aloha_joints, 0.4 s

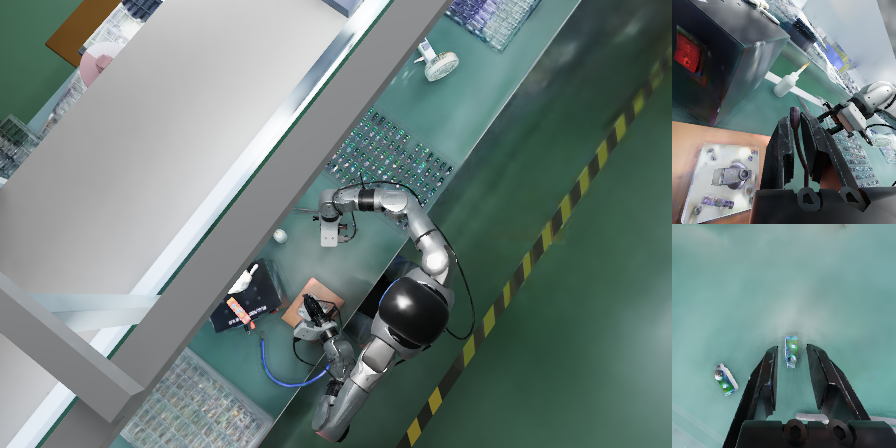R joints -74 -36 73 36 17 -11 78, 290 -57 24, -26 34 -90, 81 59 -1, 24. L joints 6 95 -54 -59 -79 -48 25, 228 129 126, 89 -35 -29, -9 -77 64, 8. Camera 164 82 1460, 9 -12 -99, -80 -60 0
[0.109, 1.663, -0.947, -1.029, -1.384, -0.831, 0.442, 0.09, -1.295, -0.623, 1.274, 0.622, 0.289, -0.194, 1.354, 0.30]

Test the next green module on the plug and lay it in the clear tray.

[0.109, 1.663, -0.947, -1.029, -1.384, -0.831, 0.442, 0.00, -1.272, -0.608, 1.282, 0.659, 0.278, -0.215, 1.329, 0.30]
